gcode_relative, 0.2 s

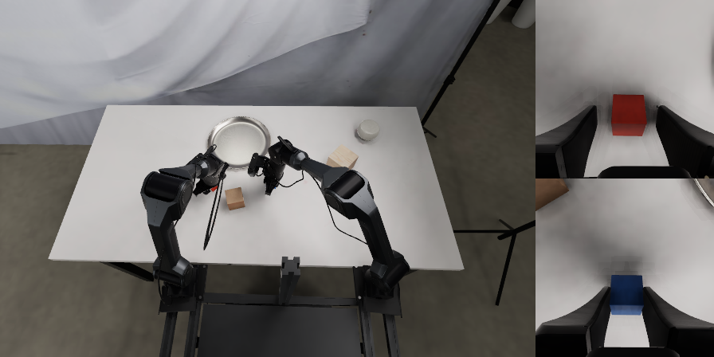R 348 30 39, 3 15 -99, 97 -26 -1, 28. L 349 258 18, 17 21 -96, 75 -66 -1, 55. Camera -151 15 994, 47 2 -88, 1 -100 -2

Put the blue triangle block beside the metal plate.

T1 G91 G1 X-4.9 Y13.4 Z-2.3 A0.6 B-0.3 C6.1 S11.8
T2 G91 G1 X0.0 Y0.0 Z0.0 A0.0 B0.0 C0.0 S53.8
